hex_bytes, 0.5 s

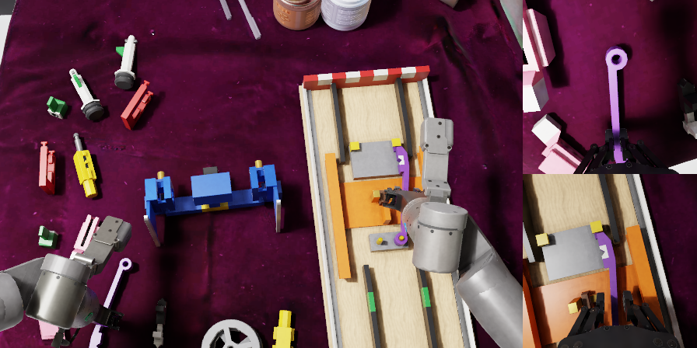R 234 1064 321, 5 87 49, 100 0 -10, 23. L -249 1091 126, 0 100 0, 95 0 -31, 8. Camera 1113, 0 95 32, 100 0 0

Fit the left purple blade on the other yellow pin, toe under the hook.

8266EB5BAA6C90F551ABB9356715B6674B66967FFF
